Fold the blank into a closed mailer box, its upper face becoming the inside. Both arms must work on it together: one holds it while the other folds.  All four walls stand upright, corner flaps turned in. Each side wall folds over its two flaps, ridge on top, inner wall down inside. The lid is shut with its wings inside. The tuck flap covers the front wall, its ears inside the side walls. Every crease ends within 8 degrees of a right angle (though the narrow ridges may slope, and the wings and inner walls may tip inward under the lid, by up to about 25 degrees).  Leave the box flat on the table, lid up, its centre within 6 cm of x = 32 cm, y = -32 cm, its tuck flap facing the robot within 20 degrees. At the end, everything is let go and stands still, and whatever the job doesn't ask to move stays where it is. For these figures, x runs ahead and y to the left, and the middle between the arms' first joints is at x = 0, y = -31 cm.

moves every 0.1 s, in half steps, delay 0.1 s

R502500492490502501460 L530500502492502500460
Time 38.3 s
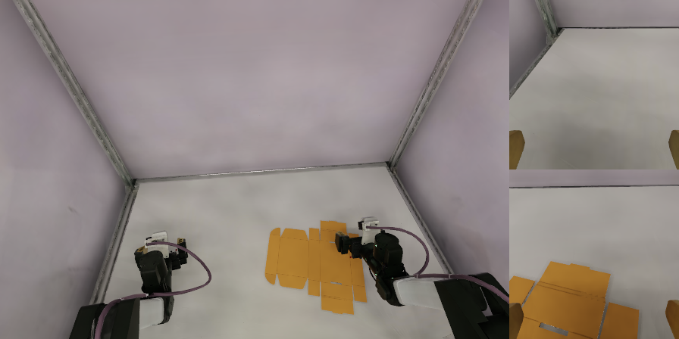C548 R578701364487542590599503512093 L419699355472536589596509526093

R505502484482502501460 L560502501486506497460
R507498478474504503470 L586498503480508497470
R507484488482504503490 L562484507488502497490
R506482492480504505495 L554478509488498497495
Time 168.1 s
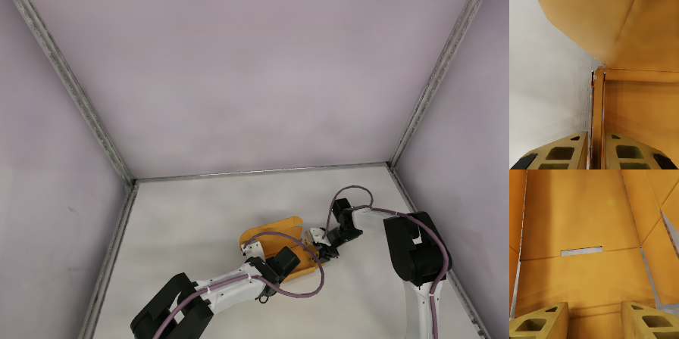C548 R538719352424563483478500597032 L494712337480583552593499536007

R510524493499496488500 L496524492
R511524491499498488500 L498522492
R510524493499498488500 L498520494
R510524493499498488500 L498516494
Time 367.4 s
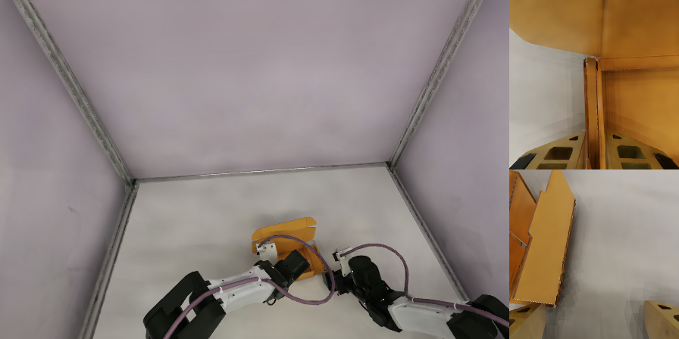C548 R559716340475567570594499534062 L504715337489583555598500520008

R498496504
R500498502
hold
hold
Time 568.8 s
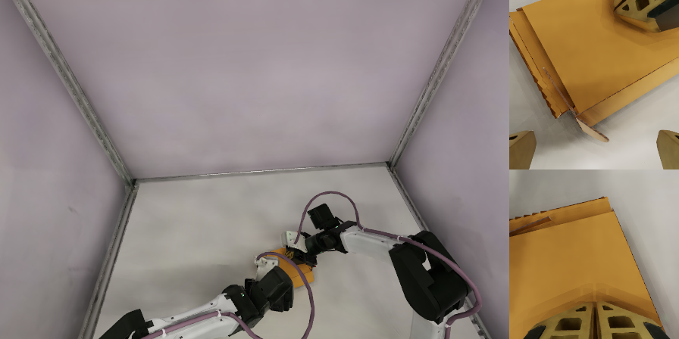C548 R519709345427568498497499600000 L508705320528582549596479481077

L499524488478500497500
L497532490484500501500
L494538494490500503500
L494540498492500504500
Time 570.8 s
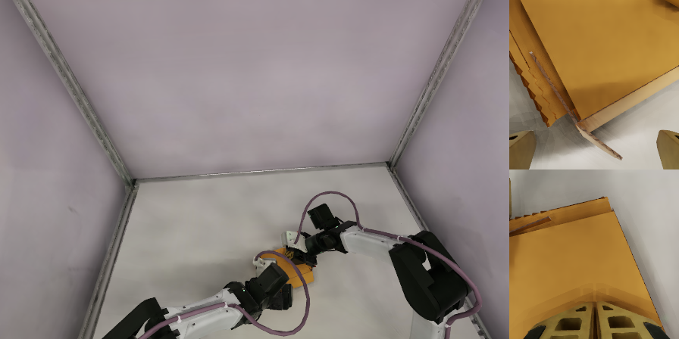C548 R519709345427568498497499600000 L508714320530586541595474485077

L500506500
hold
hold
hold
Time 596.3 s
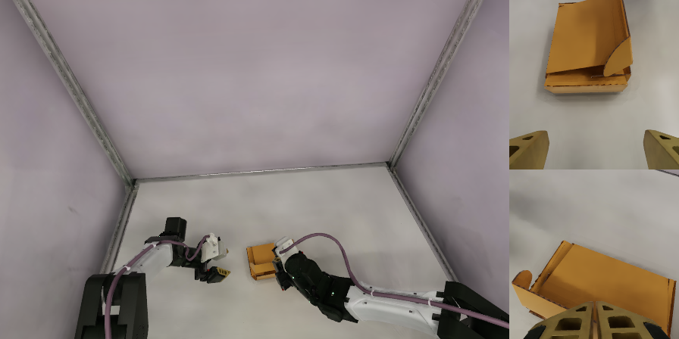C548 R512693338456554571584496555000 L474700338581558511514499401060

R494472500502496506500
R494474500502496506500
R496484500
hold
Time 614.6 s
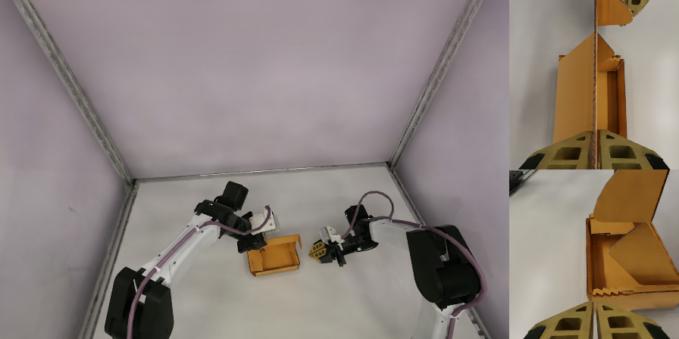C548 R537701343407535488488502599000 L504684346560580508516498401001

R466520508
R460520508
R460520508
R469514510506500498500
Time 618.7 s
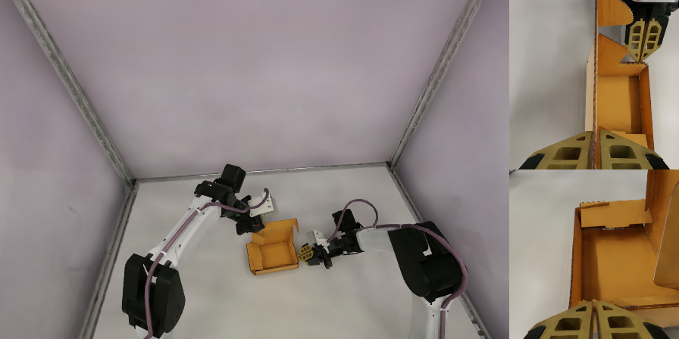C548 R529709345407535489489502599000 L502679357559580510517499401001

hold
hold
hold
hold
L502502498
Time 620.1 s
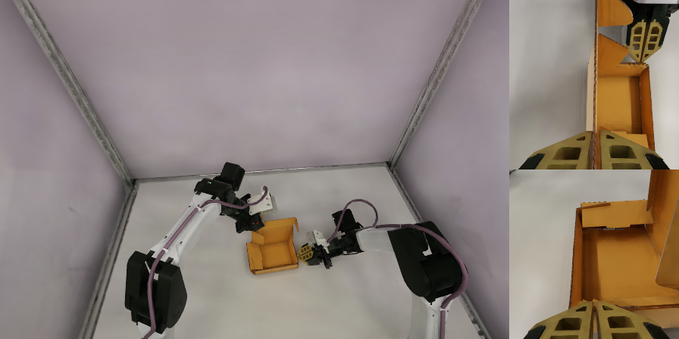C548 R529709345407535489489502599000 L502679358560580508516498401001

L496504536
L496504530
L497504518
L497504512
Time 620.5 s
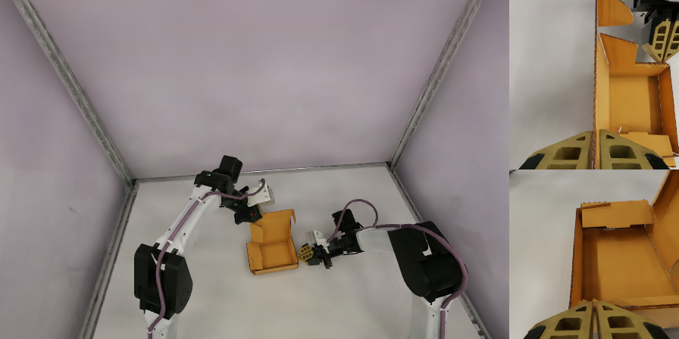C548 R529709345407535489489502599000 L501679366560580510516500401001

L498504508
L497504510
L498504508
L498504508
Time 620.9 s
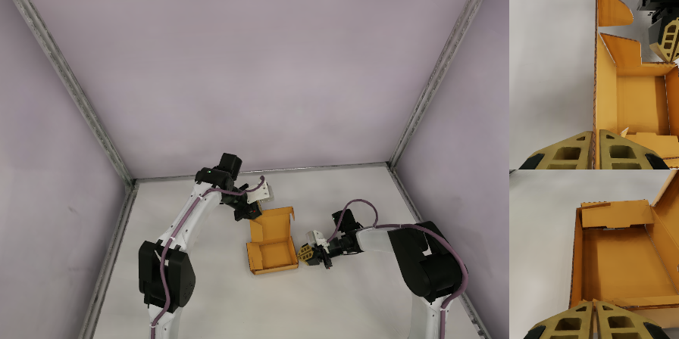C548 R529709345407535489489502599000 L500680369560580510516500401001

L498506508
L497506510
L500504506
hold
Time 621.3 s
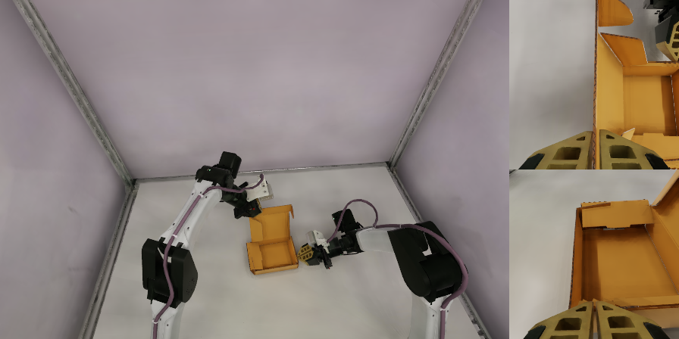C548 R529709345407535489489502599000 L500681372560580510516500401001

L500500494
L500498492
L500498492
L500498492
L500498494
L500498494
L500498496
L500498496
L500498496
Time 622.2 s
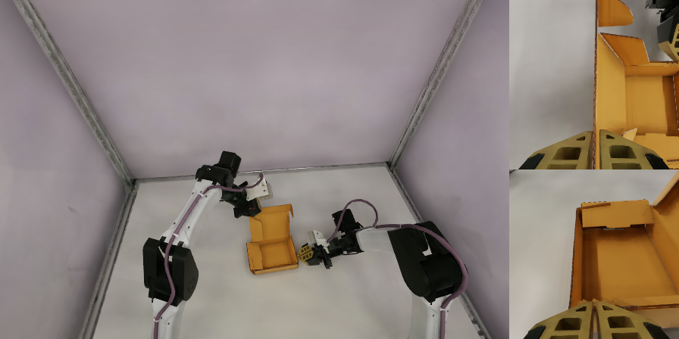C548 R529709345407535489489502599000 L500681372560579509516499401001

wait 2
R502494500
R506488500
R506478500 L500498492
R506470498 L501496488
R506460496 L501496488
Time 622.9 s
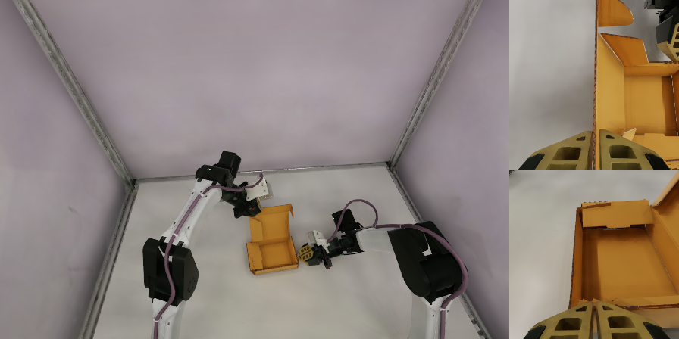C548 R529709345407536489489502599000 L500681372560579509516499401001

R504450496 L501496488
R492438494502498496530 L501496490
R482430491507496488530 L500494492
R472426490509496476520 L498492494
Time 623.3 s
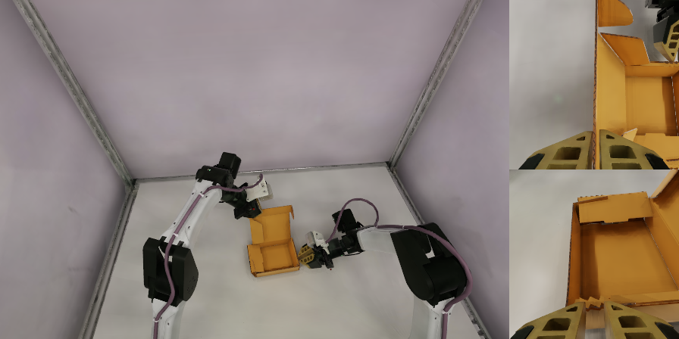C548 R530709343410542489490505599020 L500682371561579507516496401001

R468424496510496468500 L500488498506500502500
R468432500510498462500 L498488502506500500500
R474444501508502458500 L496490506506500500500
R476456497506504456500 L494492508506498502500
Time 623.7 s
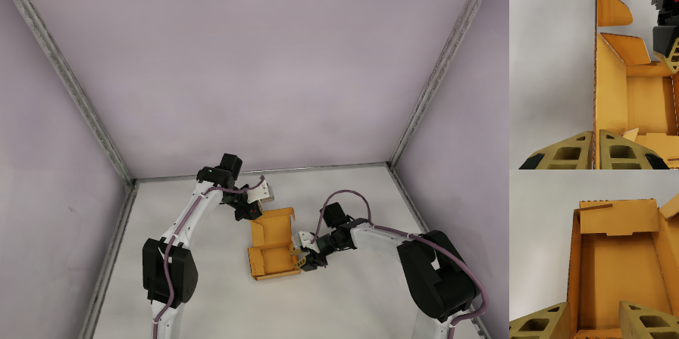C548 R523704341420559487485501599030 L501681369561579506516496401001

R476462497504504456500 L494494508
R474464499506506456500 L494496508
R474468503506506456500 L496498508
R480482503506506458500 L498500508
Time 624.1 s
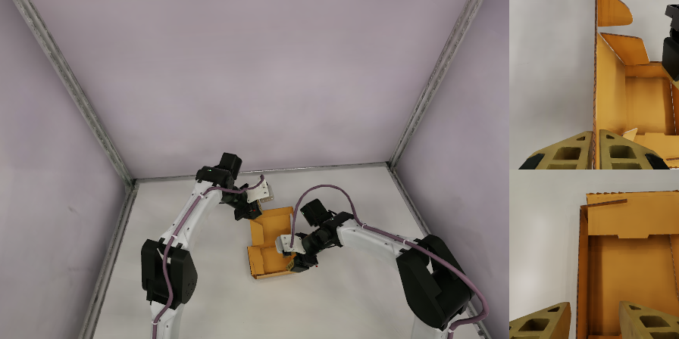C548 R517703338438578489483500599030 L501680369560579507516497401001

R488496503502508464500 L498502506
R498510504498508472500 L498502506
R504512504495510482500 L500500504
R501502510496508494500 L500500504
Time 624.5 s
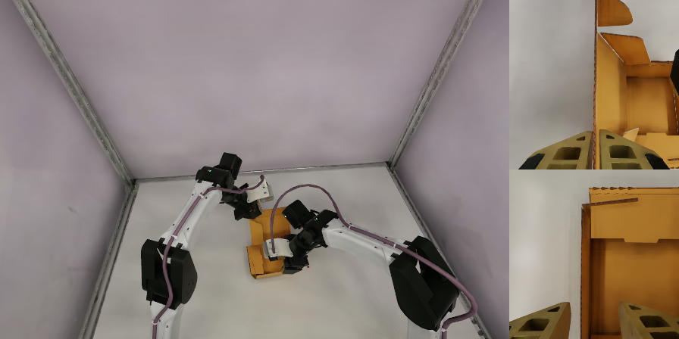C548 R514705337454589492483500598030 L500681370560580508516498401001

R495496512498506502500
R491496512498504506500
R487500509498504506500
R487496509498504508500
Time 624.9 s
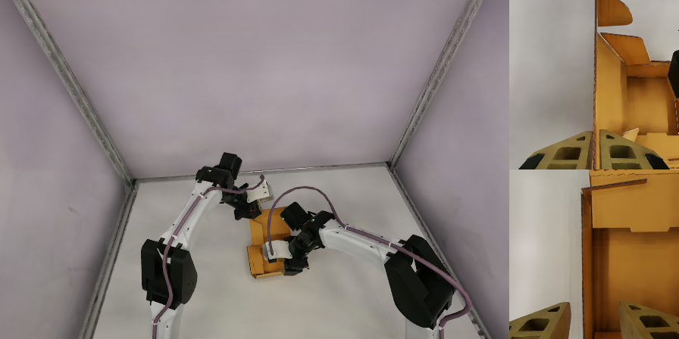C548 R516707337458591492484501599030 L500681370560580508516498401001

R488492507498504508500
R489490509498504508500
R489490509498504508500
R489490509497502510500
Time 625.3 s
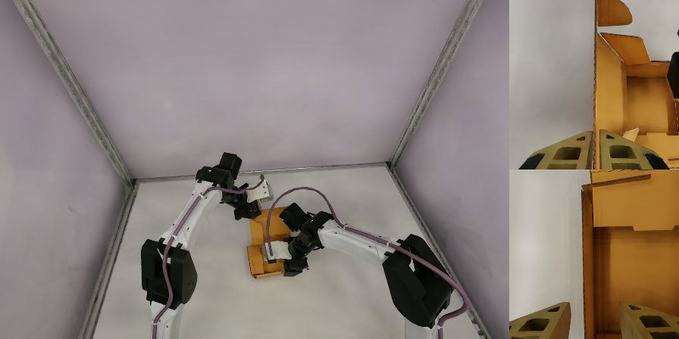C548 R516708337459591492485502599030 L500681370560580509516498401001

R487488509499502510500
R487488509499502510500
R487486509499502510500
R490488507500502508500
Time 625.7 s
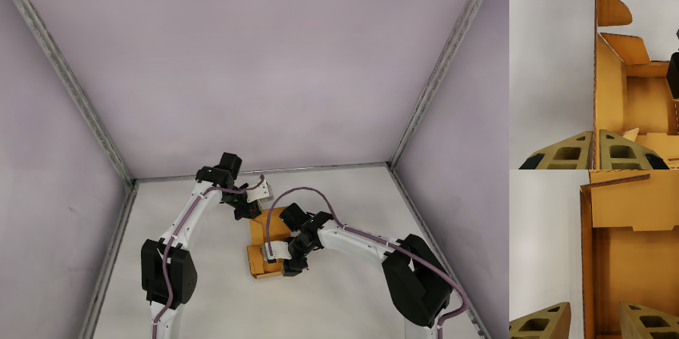C548 R515708337459591492485502599030 L500681370560580509516498401001

R490488505500500506500
R494490506
R496492506
R498496504
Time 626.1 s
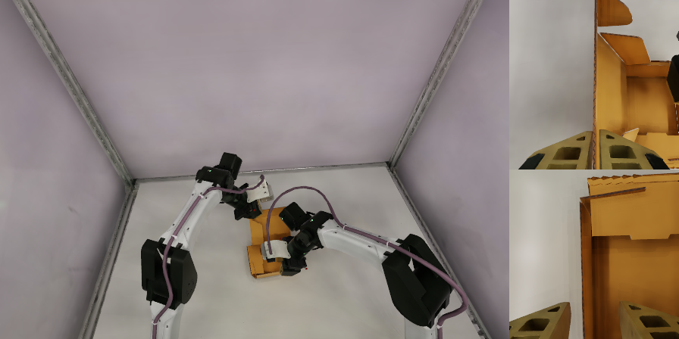C548 R514707337456589491485503599030 L500681370560580509516498401001

R500498504
R502498504
hold
hold
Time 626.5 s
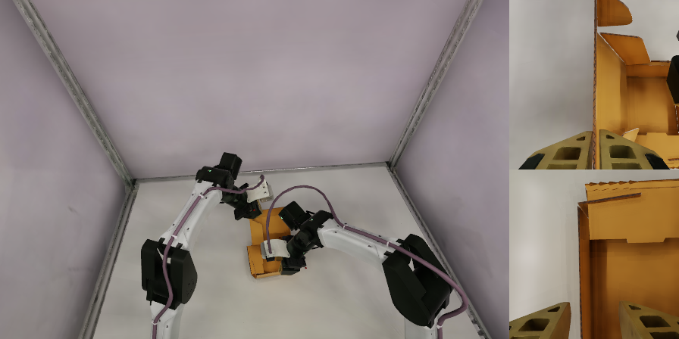C548 R513706338456589491485502599030 L500681370560580509516498401001

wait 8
R500512492496500500500
R499522484494500500500
R499534484494500500494
R499540484496500500494
R499542484
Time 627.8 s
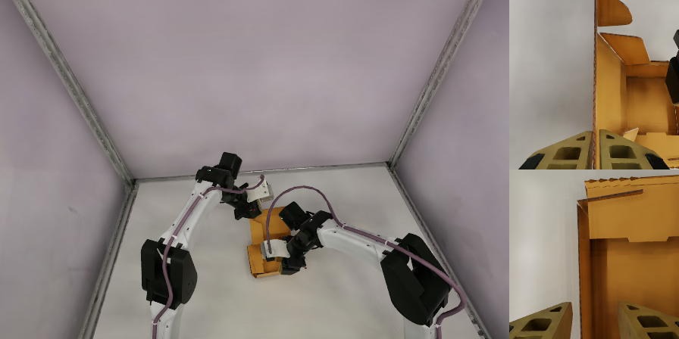C548 R514708338456589491485503599026 L500680370560580509516499401001

R499538484
R497532486
R497530486
R497530486
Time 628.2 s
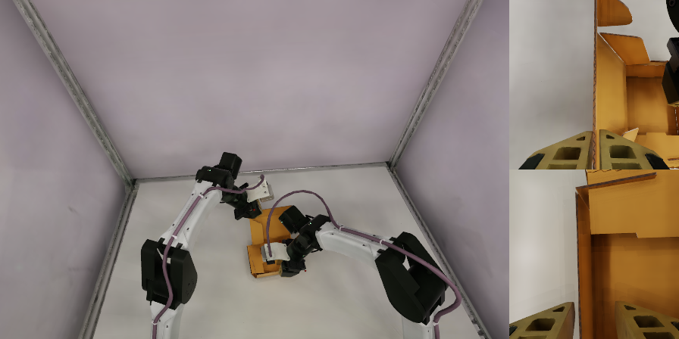C548 R514712338456589491485503599024 L500680370560580509516499401001

R497530484
R499526484496500500488
R499522486496500500488
R501518486496500500489
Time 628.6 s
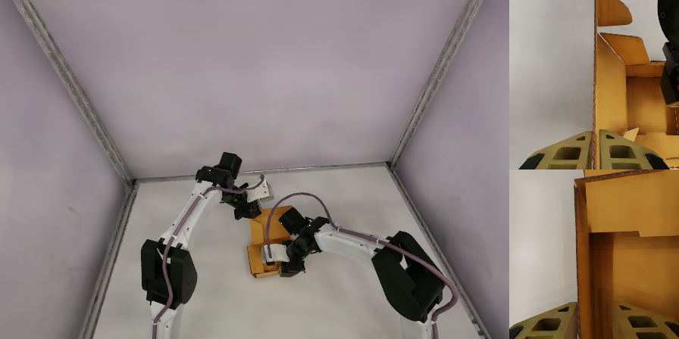C548 R514715338456589491486503599016 L500680370560580509516499401001

R499516486496498500494
R499514486496498500491
R499514486496498500495
R499512486
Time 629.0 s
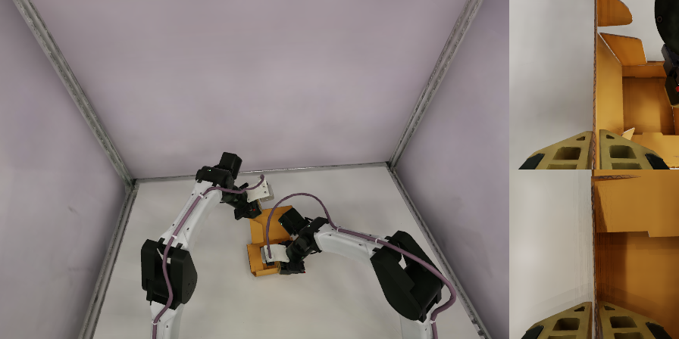C548 R513715338456589491486503599001 L500680370560580509516499401001

R499512486
R499512486
R501512488
R503512488
R503512488
R503512488
R503510490
R503512488
R503510488
R503510488
R503510488
R503510488
R503510488
R503510488
R503510488
R503510488
R503510490496500498514
R502508492496500498509
R502506494496500498525
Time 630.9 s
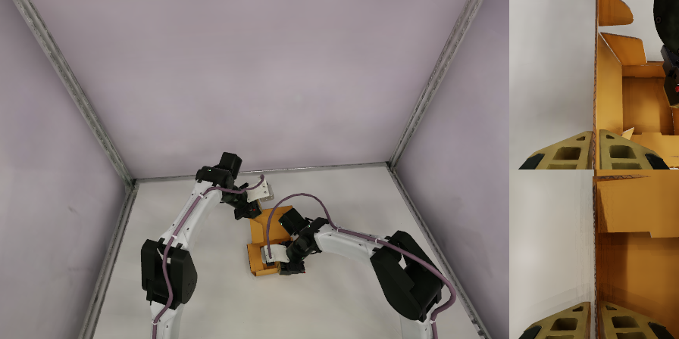C548 R514716337456589490485504599007 L500680370560580509516499401001

R498496502500500500517
R496488504502500500511
R496488504
R496468504
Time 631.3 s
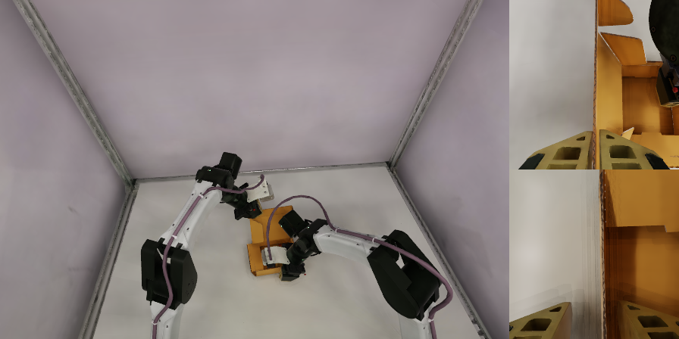C548 R514718337456589489485505599028 L500680370560580509517498401001

R496446504
R496426504
R494406506
R490408501506514500516
R488414495510528501516
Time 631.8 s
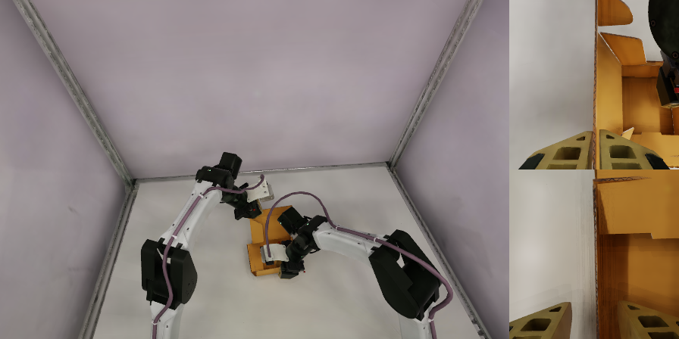C548 R513714338456589489486506599032 L500680370560580509517498401001

R486422493514542499509
R488434495516550497500
R488444507520556495500
R485446519524560497500
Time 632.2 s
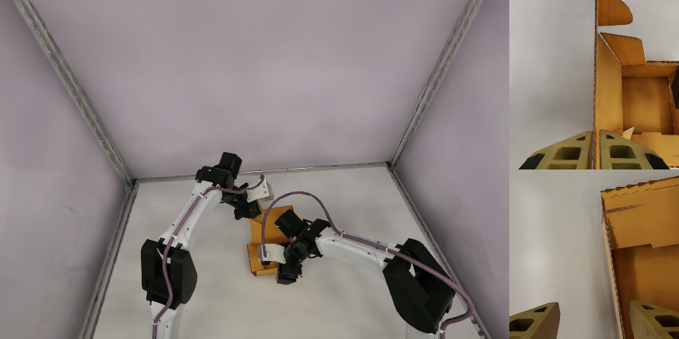C548 R511708333457590496501506600044 L500680370560580509517498401001

R483446525528562498500
R480442529530564500500
R478442535530564500500
R480444537530566502500
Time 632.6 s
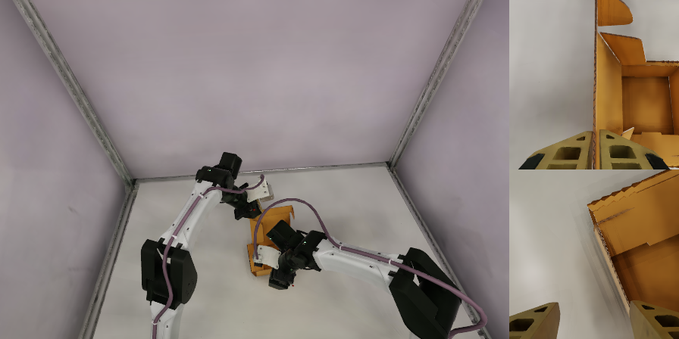C548 R508708332463592510526499597044 L500680370560580509517498401001

R482444539532566502500
R480444539532566502500
R478444541534566502500
R474446545534568504500
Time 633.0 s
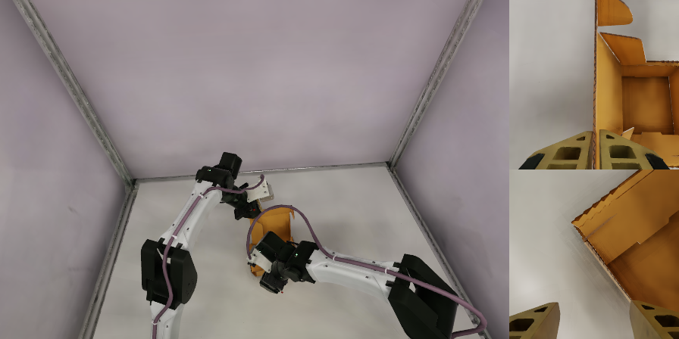C548 R505707331472593525549491587044 L500680370560580509517498401001

R474452545532568502500
R482462541530568498500
R488466537528568496500
R496466534526568493500
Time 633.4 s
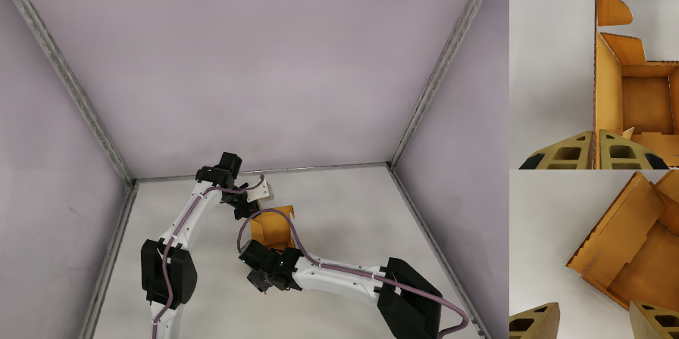C548 R499706334480589541570484569044 L500680370560580509517498401001

R500468532526568493500
R504468530527566491500
R506470528527566489500
R509470527527564487500
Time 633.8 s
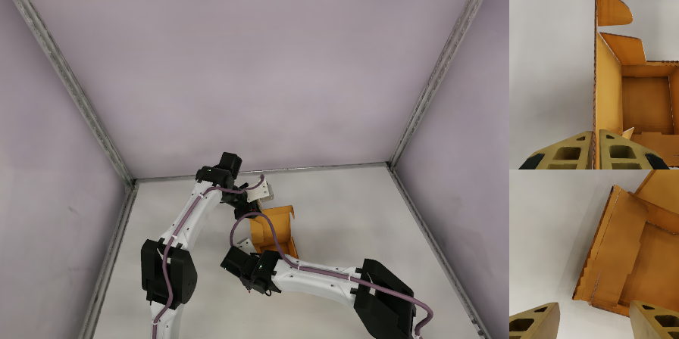C548 R494706336494587550587480546044 L500680370560580509517498401001

R515472525525552489500
R521472521523538487500
R523470521521526487500
R513466523519520489500
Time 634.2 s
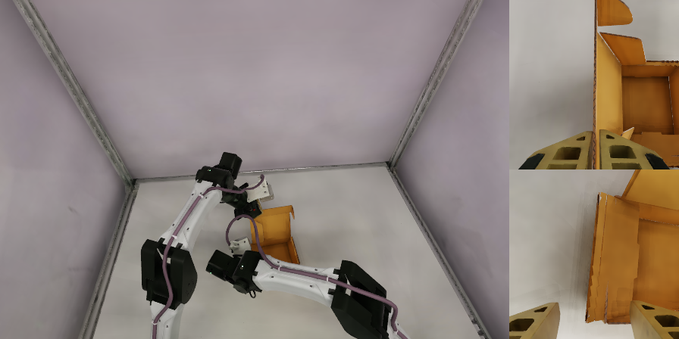C548 R492708338507584553594477525044 L500680370560580509517498401001

R507468522519516489500
R509468519517512489500
R513466515517508489500
R517464511517506489500
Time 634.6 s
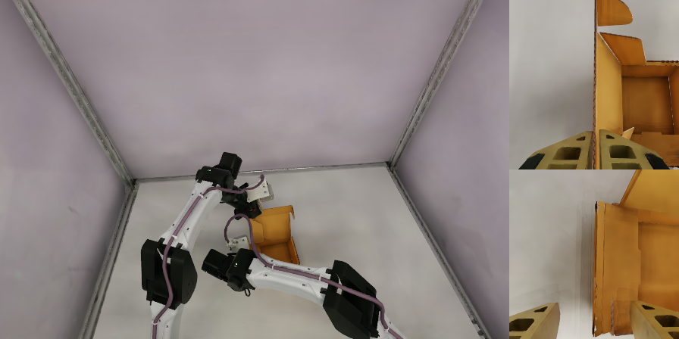C548 R491709339510584554595476519044 L500680370560580509517498401001

R515462513517504491500
R515462513517504491500
R515462513517504491500
R511464513515504491500
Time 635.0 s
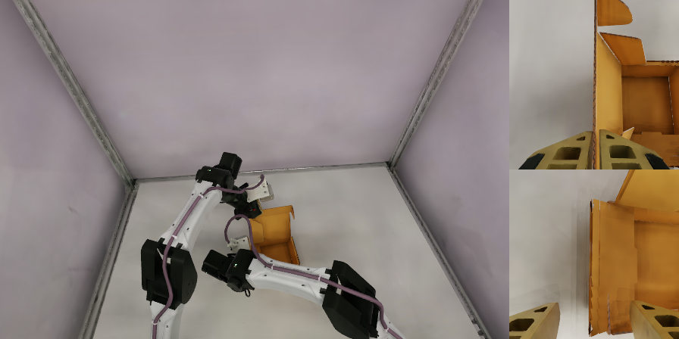C548 R492708339512583554595475517044 L500680370560580509517498401001

R509470513512502495500
R508480508508502494500
R510494505504502496500
R506496502
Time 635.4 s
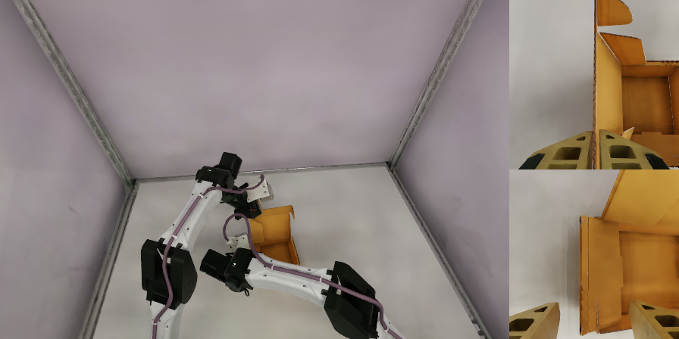C548 R492705341515580558595472515044 L500680370560580509517498401001

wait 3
R498506506
R497514514
R497522520
R497528524
R494534528
R498540534
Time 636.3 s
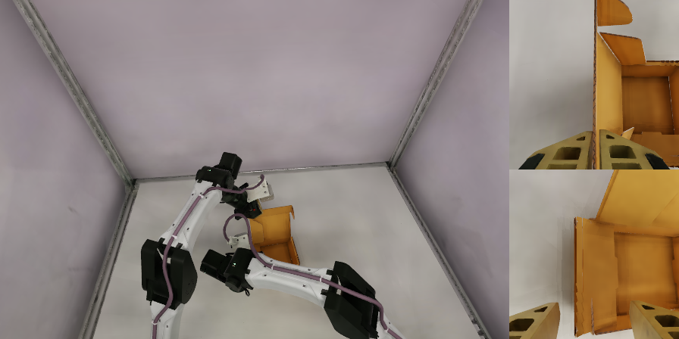C548 R493705341516579559594470514044 L500680370560580509517498401001

R498544538
R498542536
R496534530
R501530522
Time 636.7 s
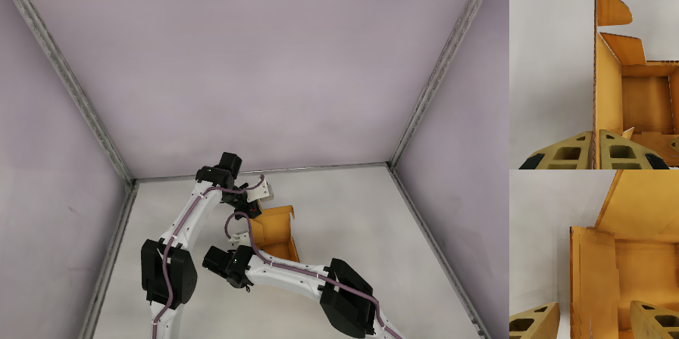C548 R494708345517579559594470514044 L500680370560580509517498401001

R505528518
R509528517
R511522517
R509514517
